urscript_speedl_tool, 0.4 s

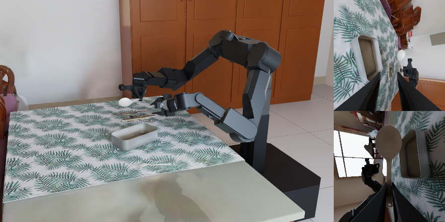R -135 600 1827, 15 31 -94, -20 94 28, 11. L -61 586 1633, -82 36 44, -17 -90 41, 37. Camera 782, 0 34 94, 100 0 0

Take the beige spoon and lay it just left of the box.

speedl(in_tool([-0.026, -0.058, 0.068, 0.40, 0.01, 0.22]), a=5) # right
rq_move(255) # right
speedl(in_tool([-0.040, 0.050, 0.048, -0.38, 0.04, -0.26]), a=5) # left
rq_move(157) # left
